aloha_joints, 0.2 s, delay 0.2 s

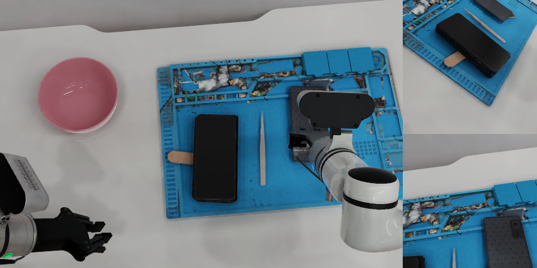R joints 44 87 34 101 23 -73 -89, 402 -199 110, 51 -8 -86, -14 -99 0, 18. L joints -29 -64 -33 -84 53 -41 60, 273 170 118, 5 -61 -79, -83 -47 31, 17. Camera 162 19 939, 30 -4 -95, -12 -99 0
[-0.509, -1.112, -0.578, -1.473, 0.925, -0.709, 1.050, 0.28, 0.761, 1.524, 0.587, 1.771, 0.395, -1.279, -1.560, 0.29]

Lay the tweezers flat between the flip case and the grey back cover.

done
